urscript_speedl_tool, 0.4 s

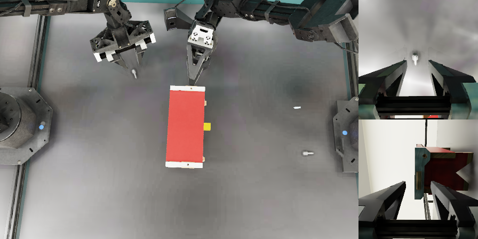R 22 721 294, -32 1 -95, 0 100 1, 36. L -137 772 357, 10 97 -23, 94 -2 34, 29. Camera 812, -1 97 25, 100 1 0

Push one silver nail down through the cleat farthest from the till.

speedl(in_tool([0.000, 0.000, 0.000, 0.00, 0.00, 0.00]), a=5) # right
rq_move(99) # right
speedl(in_tool([0.000, 0.001, -0.001, 0.00, 0.00, 0.00]), a=5) # left
rq_move(134) # left
